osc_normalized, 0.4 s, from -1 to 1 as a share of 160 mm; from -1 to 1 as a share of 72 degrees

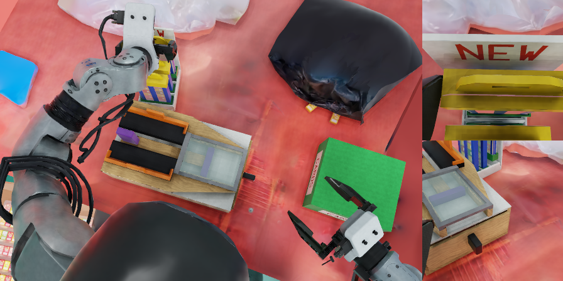R 235 -128 201, 36 90 -25, 93 -37 0, 81. L 378 266 164, 68 24 -69, 35 -94 1, 74. Camera 115 -1 788, 22 11 -97, 46 -89 0

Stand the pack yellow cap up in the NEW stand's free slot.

[0.000, 0.000, 0.000, 0.000, 0.000, 0.000, -1.00, 0.000, -0.001, -0.006, 0.002, -0.001, 0.001, -0.56]
